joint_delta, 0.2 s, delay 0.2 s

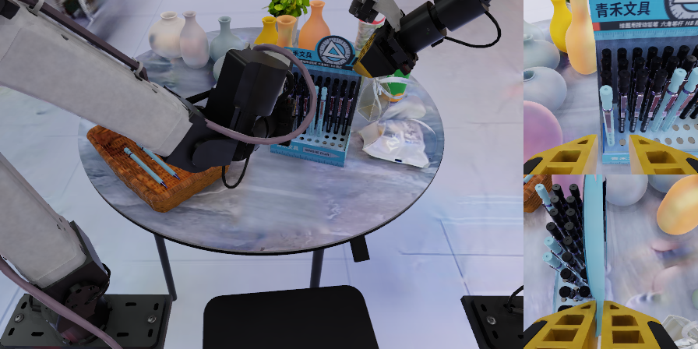R joints 19 96 77 -37 -32 -45, 369 -89 175, 27 65 -71, 95 -31 7, 1. L joints -52 83 33 25 -31 -13, 305 56 137, 89 -29 -36, -32 -95 -1, 19. Camera -202 71 493, 70 1 -71, 1 -100 -1

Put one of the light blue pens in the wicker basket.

R499500493500503494499 L511499499503509505499
